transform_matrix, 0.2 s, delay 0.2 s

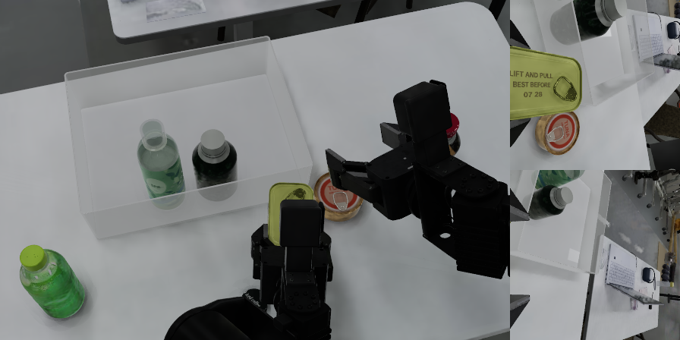R 542 -190 218, 84 23 -50, 26 -97 0, 74. L 504 -98 86, 79 -20 -58, -26 -96 -2, 61. Camera 157 35 867, 50 -12 -85, -24 -97 0
right matrix: 0.481 0.261 0.837 0.542 0.132 -0.965 0.225 -0.190 0.867 0.002 -0.499 0.218; gripper: 0.074
left matrix: 0.560 -0.262 0.786 0.504 -0.166 -0.965 -0.204 -0.098 0.812 -0.016 -0.584 0.086; gripper: 0.061

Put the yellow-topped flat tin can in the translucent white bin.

right matrix: 0.481 0.262 0.837 0.542 0.131 -0.965 0.226 -0.190 0.867 0.001 -0.498 0.218; gripper: 0.073
left matrix: 0.567 -0.223 0.793 0.497 -0.131 -0.975 -0.180 -0.100 0.813 -0.002 -0.582 0.142; gripper: 0.045
